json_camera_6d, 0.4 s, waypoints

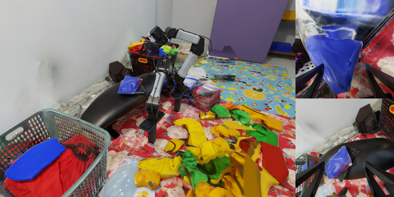R -17 -334 1267, -70 36 61, 65 -1 76, 94. L 229 -142 1643, 26 39 88, -1 91 -41, 97. Camera 957, 0 -83 -56
{"right": {"position": [-0.017, -0.334, 1.267], "rotation": [-0.280, -0.933, 0.227, 0.653, -0.012, 0.757], "gripper": 0.094}, "left": {"position": [0.229, -0.142, 1.643], "rotation": [0.965, -0.097, -0.245, -0.011, 0.914, -0.406], "gripper": 0.097}}

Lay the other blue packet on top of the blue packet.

{"right": {"position": [-0.017, -0.333, 1.267], "rotation": [-0.286, -0.931, 0.226, 0.655, -0.018, 0.755], "gripper": 0.095}, "left": {"position": [0.241, -0.132, 1.675], "rotation": [0.959, -0.084, -0.271, -0.024, 0.928, -0.371], "gripper": 0.098}}
